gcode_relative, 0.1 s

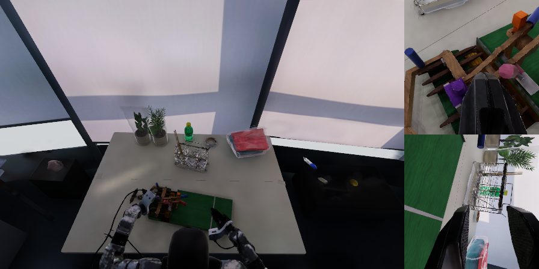R 262 -91 143, 75 61 -24, 20 14 97, 34. L 329 181 115, 66 -56 -49, -65 -76 -1, 0. Camera -104 -17 1073, 69 -1 -73, 2 -100 3

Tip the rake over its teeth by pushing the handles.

T1 G91 G1 X0.0 Y0.0 Z0.0 A0.0 B0.0 C0.0 S34.4
T2 G91 G1 X-0.5 Y-7.1 Z0.4
